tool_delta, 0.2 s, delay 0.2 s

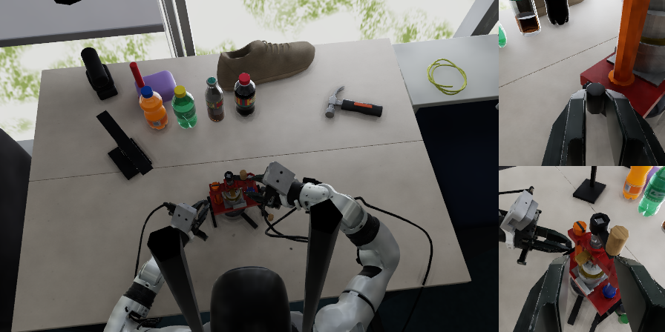R 0 817 352, -81 47 36, 39 -3 92, 33. L -124 968 366, 48 25 84, 87 2 -50, 13. Camera 1047, -1 90 44, 100 1 0

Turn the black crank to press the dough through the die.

R508523506503498505501 L500500500500500500487
